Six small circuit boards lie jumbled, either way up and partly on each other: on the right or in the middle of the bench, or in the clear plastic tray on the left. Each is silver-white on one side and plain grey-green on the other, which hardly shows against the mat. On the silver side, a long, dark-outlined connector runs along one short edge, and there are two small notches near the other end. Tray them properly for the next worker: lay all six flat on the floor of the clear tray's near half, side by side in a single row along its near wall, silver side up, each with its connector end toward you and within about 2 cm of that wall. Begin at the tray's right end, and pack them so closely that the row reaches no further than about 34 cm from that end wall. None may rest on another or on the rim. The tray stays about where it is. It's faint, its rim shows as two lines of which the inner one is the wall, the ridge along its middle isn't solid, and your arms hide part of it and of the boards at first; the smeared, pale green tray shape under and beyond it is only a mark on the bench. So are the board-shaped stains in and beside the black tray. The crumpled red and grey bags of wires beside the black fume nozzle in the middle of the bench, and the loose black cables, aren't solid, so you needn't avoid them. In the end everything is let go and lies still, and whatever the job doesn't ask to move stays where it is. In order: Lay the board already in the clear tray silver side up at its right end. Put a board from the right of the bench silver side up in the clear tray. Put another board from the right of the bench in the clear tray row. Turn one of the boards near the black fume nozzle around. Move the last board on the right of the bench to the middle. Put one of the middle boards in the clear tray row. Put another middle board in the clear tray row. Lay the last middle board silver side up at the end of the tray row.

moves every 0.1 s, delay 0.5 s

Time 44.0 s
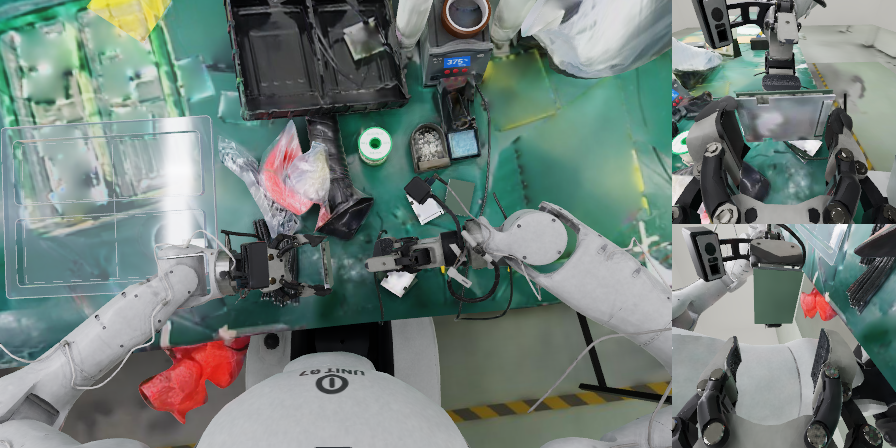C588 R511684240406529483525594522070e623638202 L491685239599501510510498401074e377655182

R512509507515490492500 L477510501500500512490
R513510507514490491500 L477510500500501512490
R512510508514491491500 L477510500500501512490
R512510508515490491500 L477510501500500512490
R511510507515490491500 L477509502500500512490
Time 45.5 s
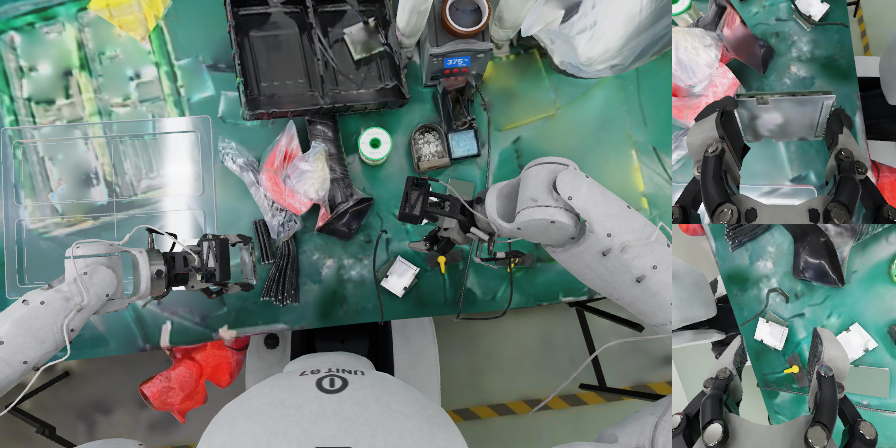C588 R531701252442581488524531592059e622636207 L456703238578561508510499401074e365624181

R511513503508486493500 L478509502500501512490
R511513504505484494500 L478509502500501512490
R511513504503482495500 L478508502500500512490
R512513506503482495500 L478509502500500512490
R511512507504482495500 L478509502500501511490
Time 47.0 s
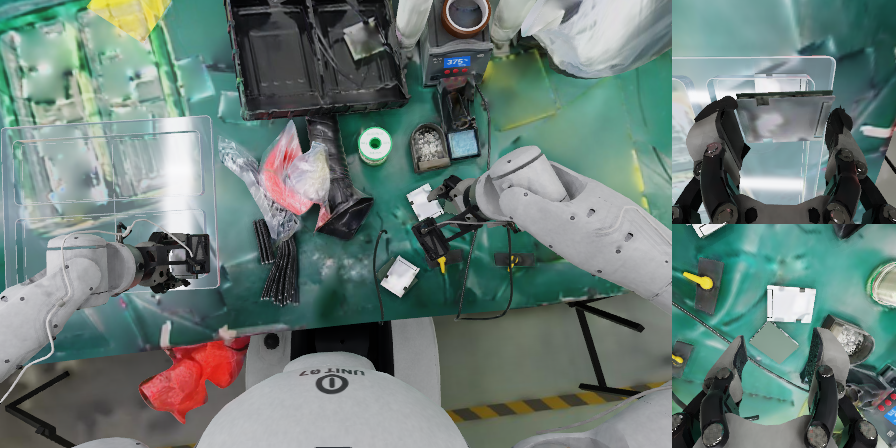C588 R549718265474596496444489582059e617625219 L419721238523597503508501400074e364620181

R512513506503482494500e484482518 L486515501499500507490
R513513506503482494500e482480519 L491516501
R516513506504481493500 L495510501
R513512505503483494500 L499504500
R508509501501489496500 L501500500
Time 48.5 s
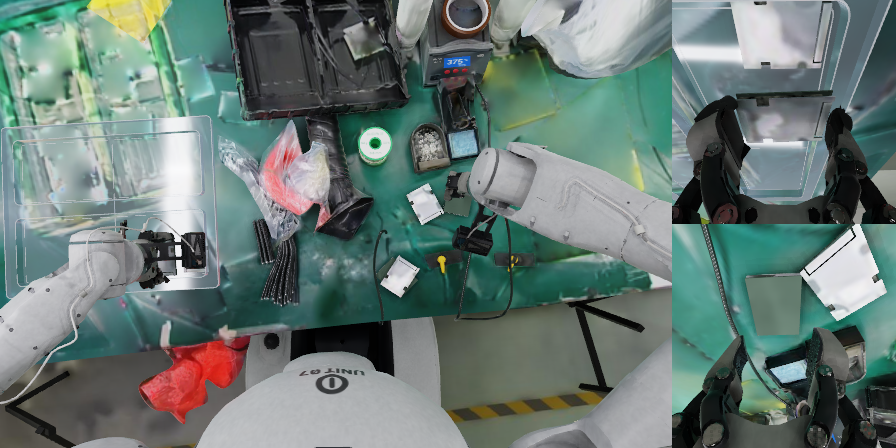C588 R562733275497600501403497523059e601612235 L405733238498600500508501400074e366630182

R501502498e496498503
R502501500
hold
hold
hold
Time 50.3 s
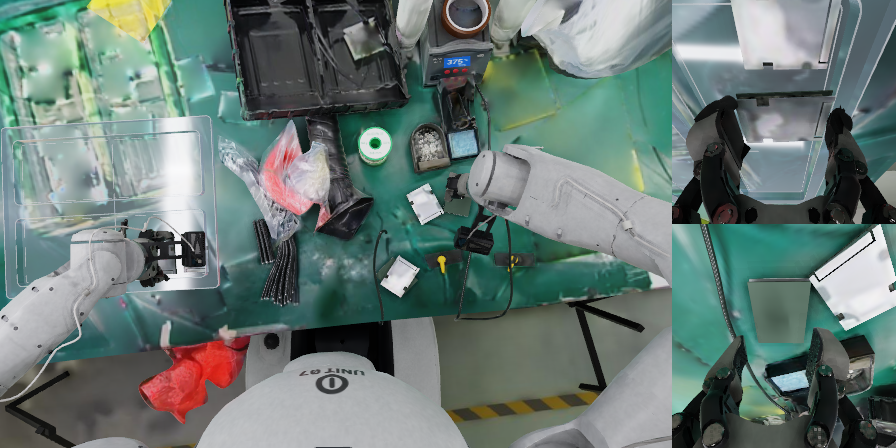C588 R563737275498600501402498520059e599613237 L404736239498600501508501400074e366632182

R499505500 L500506498e500499504
R498506500 L498505501
R498505500 L498504501
R498504501 L500505500
R499503501 L501505500
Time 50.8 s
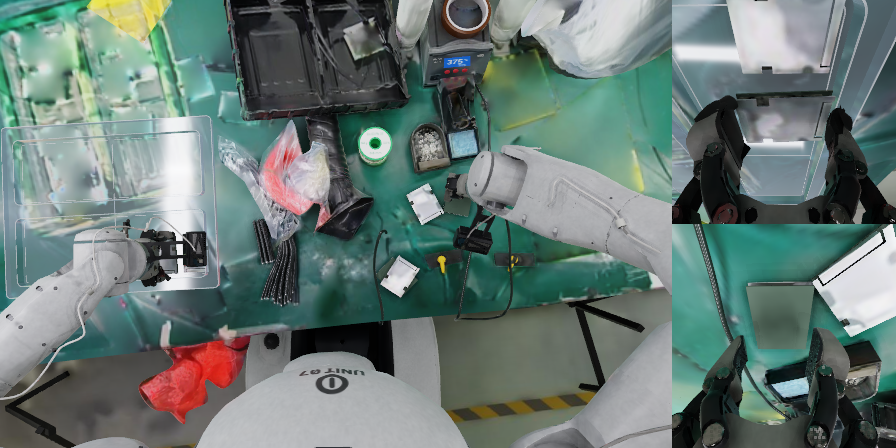C588 R563740275498600501402498520059e598615238 L404738238498600500508500400074e367633183

R499503500 L501505499
R499503500 L500505499
R498503500 L502505499
R498503500 L504505498
R498503500 L505505498
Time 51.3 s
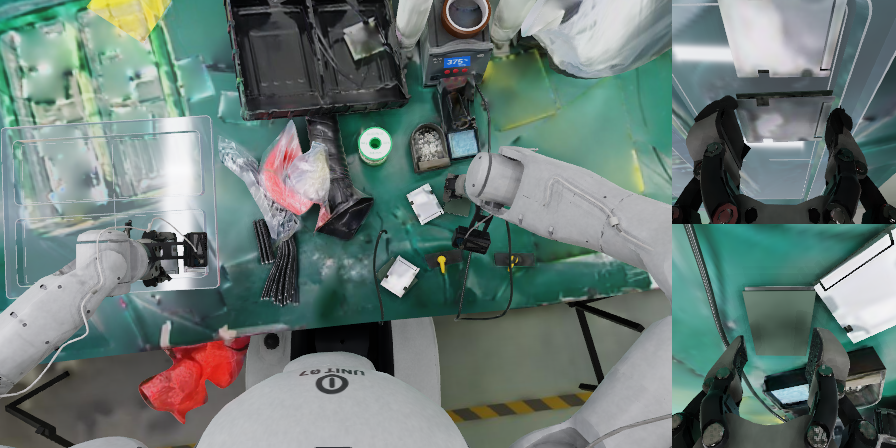C588 R563742275498600501402498520059e598617238 L403740239498600500508501400074e367634184

R499502500 L505504498
R499501501500500500460 L503503498500500501514
R499500501500500500460 L501502499500500500506
R498500500500500500460 L502502499e500497503
R498500500500500500460
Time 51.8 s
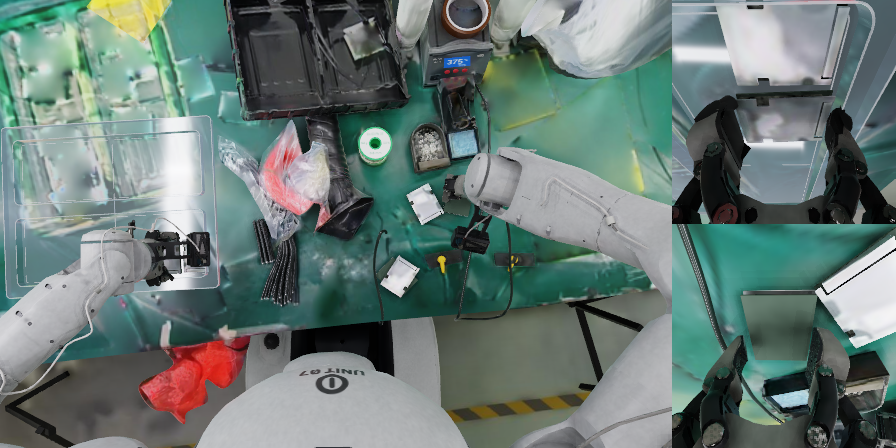C588 R563743275498600501402498520059e597618239 L405741239498600501508501400074e367635184

R499500500500500500460
hold
hold
hold
hold
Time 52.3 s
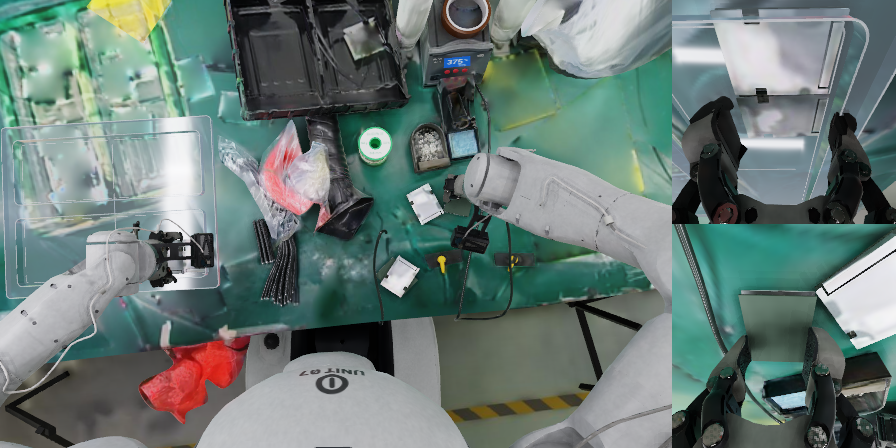C588 R563744275498600501402498520051e597618239 L406742238498600501507501400080e367635184

hold
R499489500 L500489500
R499477500 L500477500
R496469500497503505490 L506470502501501494500
R494467497494507509490 L512469501501501488500
R490469496492510510490 L516471500501500486514
R485472494491510511490 L520474498501500484514
R482474494491510512490 L524478496501500483509
R482475493492511512490 L524480497500500484500
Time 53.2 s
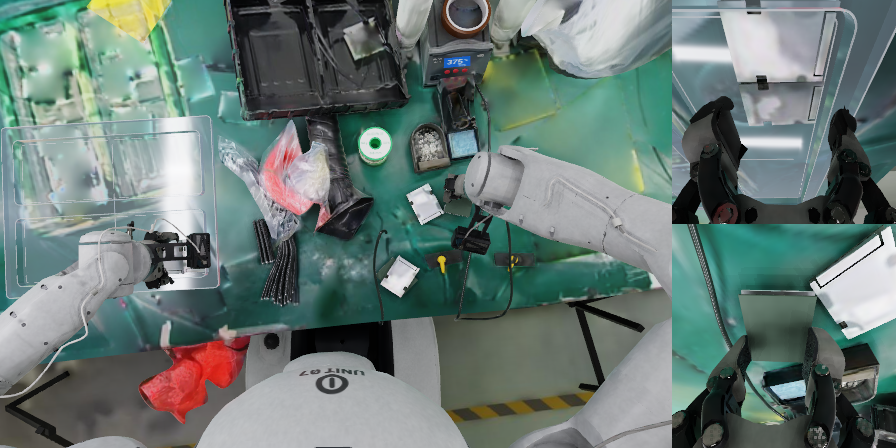C588 R562738274497600500402497521051e599615238 L406737238500600500508500400080e366631184

R480477492492511512490 L526481497500501483500
R478478490491511513490 L527481497501500483500
R478479489490511513490 L526483496500500484500
R478480489490511512490 L528484495500500483500
R477481489491510512490 L528484496500500483500
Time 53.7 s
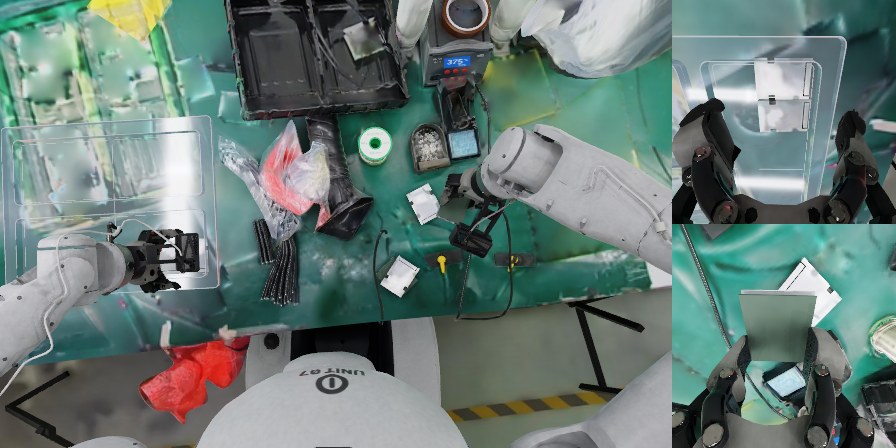C588 R554724269475595484410483541051e604610233 L418722239532595504509501400093e364617181

R477481487491510512490 L526485496500500483500
R477481487490511512490 L527484496500500483500
R477481487490511513490 L528485496500500483500
R477481487490510513490 L529484497500500483500
R477481486490510512490e506502493 L528485496500500483500
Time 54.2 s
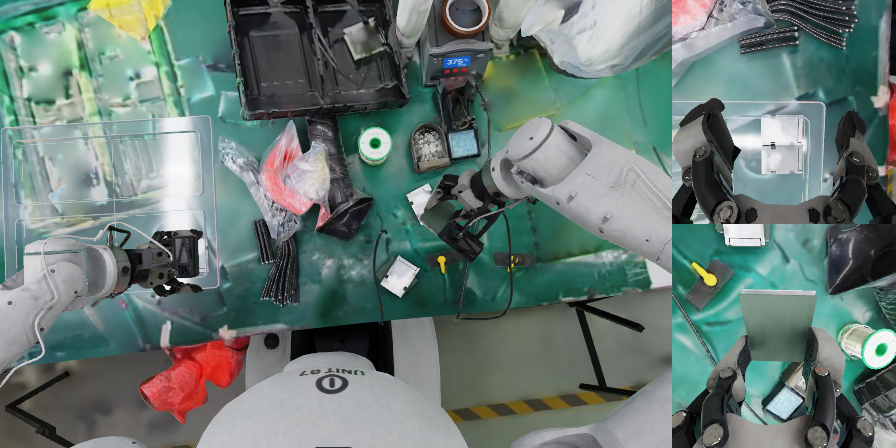C588 R543713263451583474425475562051e609611228 L433711238560580506509501400093e364613180

R477481487490510512490e506502492 L528484496500500483500
R479482487490510512490 L529484496500500482500
R479482487490511512490 L529484497500500482500
R478481487490511512490 L529485497500499483500
R477481487491510512490 L529484497500499483500
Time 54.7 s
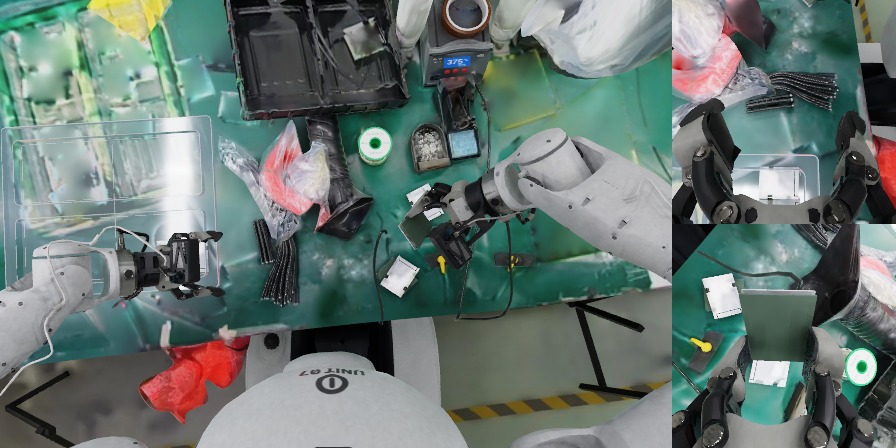C588 R532705256431567472443474578051e613613224 L446703238580559508510501400093e364616181

R477482487491510513490 L529484496500500482500
R477482486490510513490 L529484497500500482500
R478483487490510512490 L528485497500500483500
R486490491494506507490 L517492497500500490500e507524495
R488492493495505506490 L515494498500500491500e508523495
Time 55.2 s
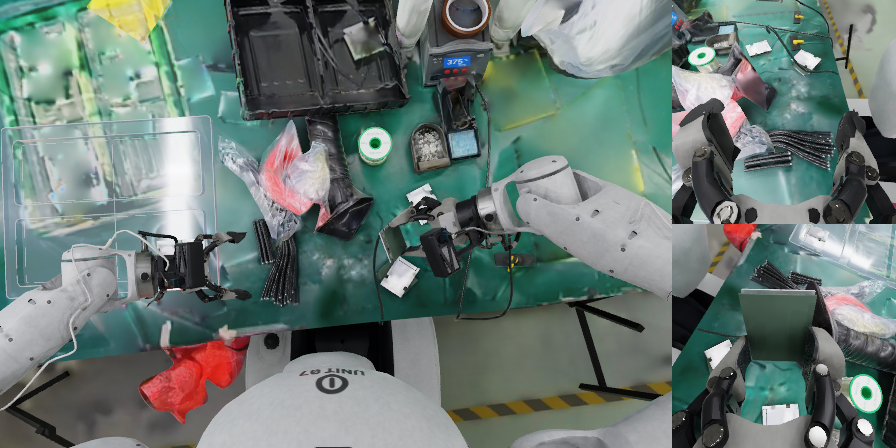C588 R519694248412543478467481593051e617616219 L462692238596527510510500401093e366627182

R486490494494506507490 L517492499500500490500
R486491492494505507490 L518492498499500490500
R490494495496504505490 L512494499500500493500
R491496496498502503490 L510496500500500496500
R491496497499501502490 L509497500
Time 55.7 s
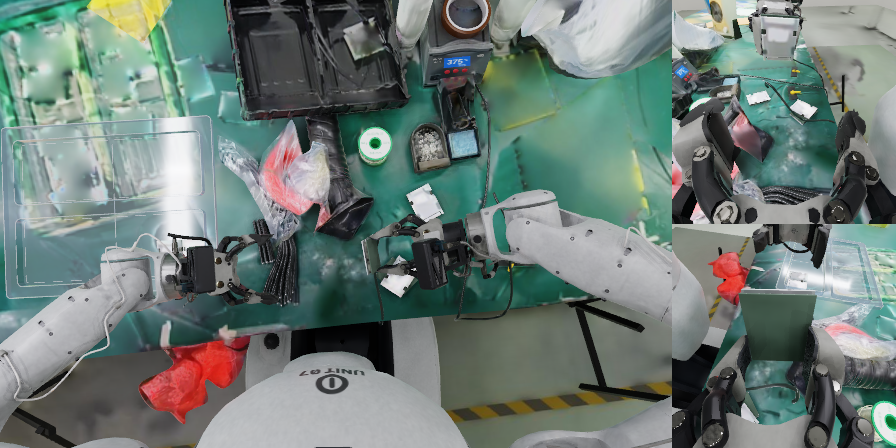C588 R510687243404524487484491598051e619620216 L473686237599502510510499401093e369640182

R492497497 L509497500500500498500
R493498498499501501490 L508496499
R493498498 L507497499
R494498498 L507497499500500499500
R494497498499501501490 L507496499
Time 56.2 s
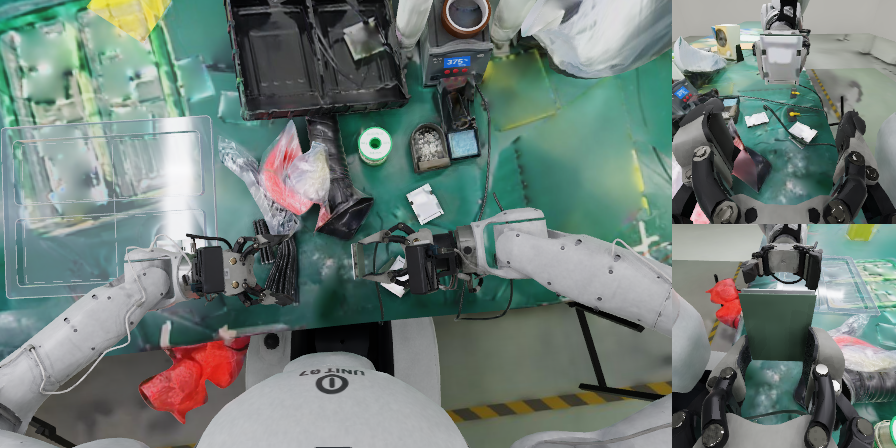C588 R505685241402517491491497600051e619622216 L479683237599492510510498401093e372647182

R494497499e500505499 L506497499500500498500
R496498498 L504498500
L502499500
hold
hold
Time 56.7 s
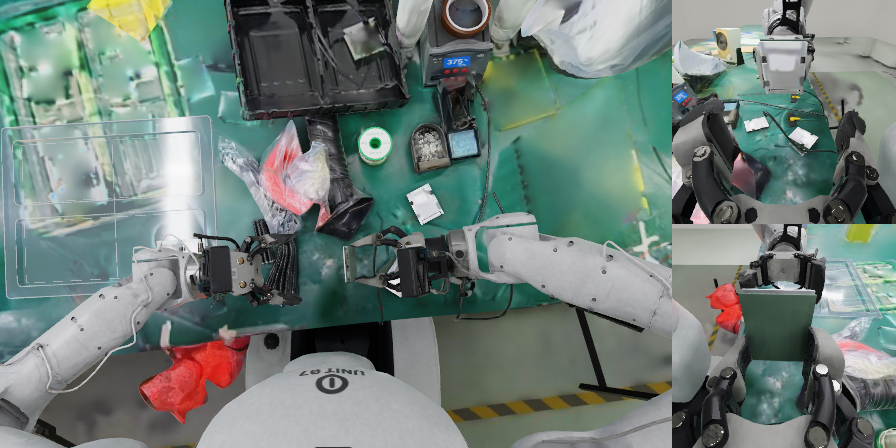C588 R502684240401516493492498600051e618622217 L482682237599490511510498401093e373649182

hold
R500500500478503500490 L507500501
R500500500456506498490 L513501503
R501502500450507497490 L515500504
R501501500450507497490e497496505 L514501504
R501502500450506497490e496495506 L514501504
R500500500448506497490 L514501504
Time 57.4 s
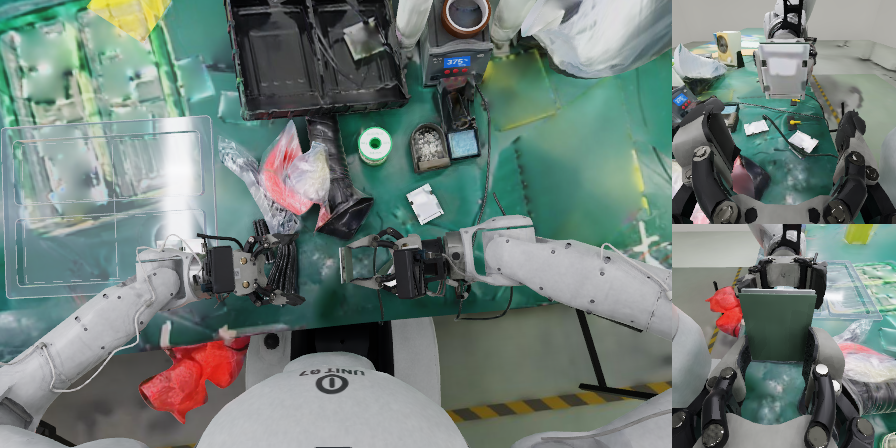C588 R500683239401515493494506600051e618623217 L484682238599489511510498401093e374651183

R500500499446507497490 L514500504
R501500499444507497490 L515501504
R501501499463504497490e499498502 L514500502
R501500499483501499490e503504497 L512499501
R500498501497501501490 L510498501
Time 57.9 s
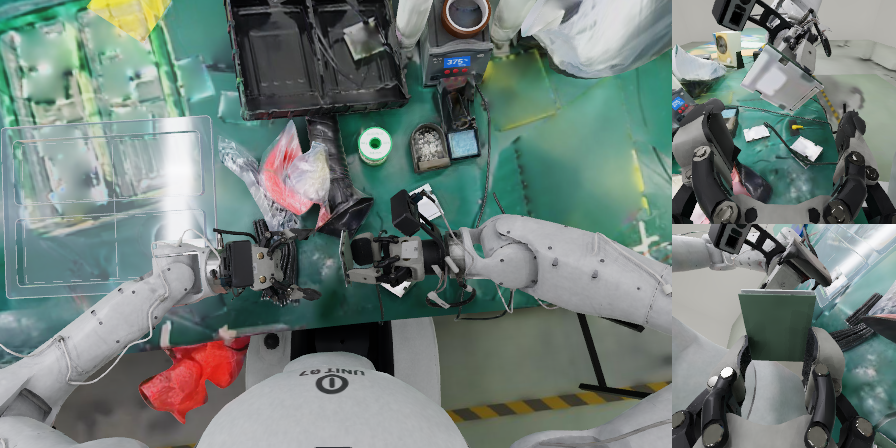C588 R500683238401515492508582557051e617621220 L491682240599489511510498401093e377656184

L507498500
L506498500
L506498500
L507498500
L505498499
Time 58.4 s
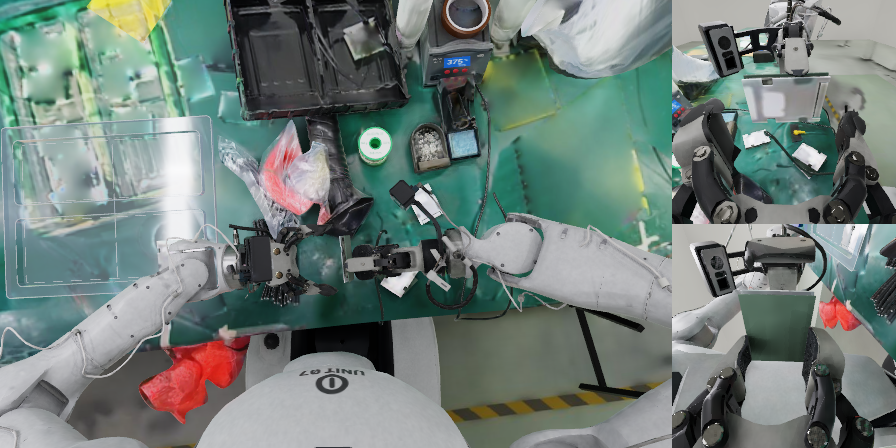C588 R500682238402516490516599503051e614618223 L497682241599489511510498401093e381660186

L505498499
L505499500
L504499500500500500460
L502499500500500500460
L501499499500500500460
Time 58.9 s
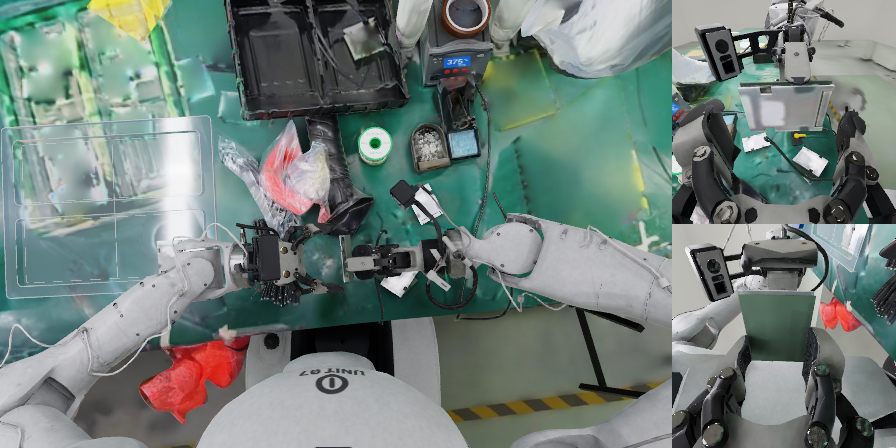C588 R500682238402516490516599503051e615618223 L500682242599489511510498401093e383662187

L501499500500500500460
L500499500500500500460
L500498500500500499460
L501498499
L501499499
